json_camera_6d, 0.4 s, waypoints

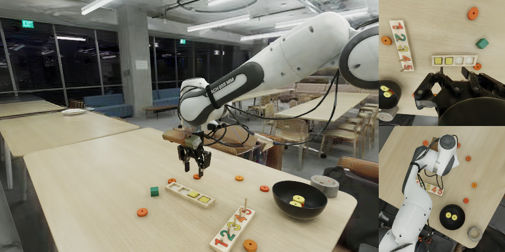R 17 175 795, 1 97 26, -77 -15 61, 58. Camera 485, -2 -97 -26
{"arm": {"position": [0.017, 0.175, 0.795], "rotation": [-0.633, 0.208, -0.746, -0.774, -0.153, 0.614], "gripper": 0.058}}

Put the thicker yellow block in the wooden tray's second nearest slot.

{"arm": {"position": [0.015, 0.175, 0.796], "rotation": [-0.626, 0.209, -0.752, -0.780, -0.144, 0.609], "gripper": 0.059}}
